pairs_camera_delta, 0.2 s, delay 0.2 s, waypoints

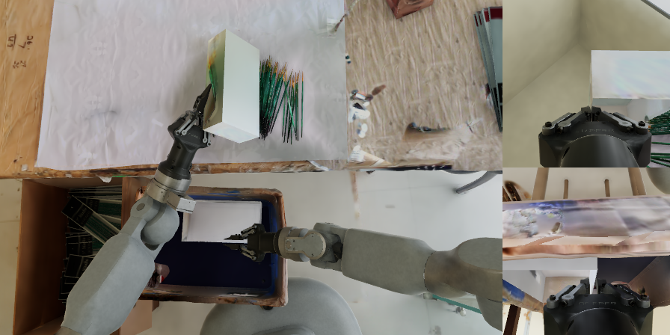R -64 198 1031, -78 11 61, -2 98 -20, 11. L -83 -157 777, 41 -91 -12, 71 24 66, 2. Camera 858, -6 -19 -98

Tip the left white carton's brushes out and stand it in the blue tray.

R: position x=+5 y=-5 z=-26 rotation rx=-0.1 ry=+0.1 rz=+0.0 grip=+3 | L: position x=+5 y=+74 z=-37 rotation rx=+6.7 ry=-21.7 rz=+21.3 grip=-2
